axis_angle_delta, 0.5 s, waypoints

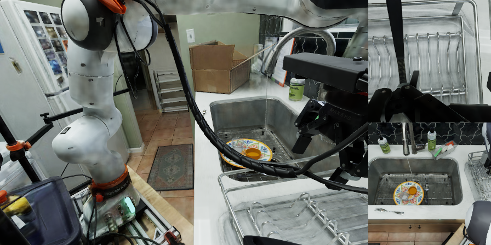R 214 -534 421, -27 23 -94, 65 76 0, 88. Camera -93 -593 659, 55 71 -43, 74 -66 -14

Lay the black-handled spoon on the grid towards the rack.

position: -4.2 -4.2 -1.4; rotation: 0.74 0.66 -0.14 2.6; gripper: 8.8
